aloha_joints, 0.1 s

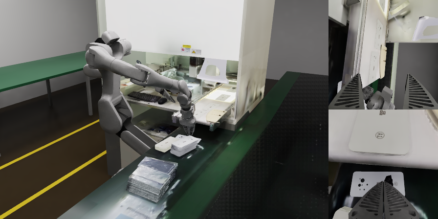R joints -4 -17 -108 -78 59 -41 27, 500 95 36, 2 38 -92, 100 -9 -1, 0. L joints 153 -17 -12 -163 -99 21 26, 361 248 259, 93 -3 -38, 38 2 93, 119. Camera 962 -1666 876, -32 88 -34, 94 34 0
[2.677, -0.296, -0.214, -2.846, -1.722, 0.363, 0.457, 0.99, -0.066, -0.304, -1.888, -1.367, 1.021, -0.709, 0.472, 0.00]

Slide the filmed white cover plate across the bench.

[2.677, -0.296, -0.214, -2.846, -1.722, 0.363, 0.457, 0.99, -0.068, -0.268, -1.899, -1.244, 0.977, -0.633, 0.561, 0.00]
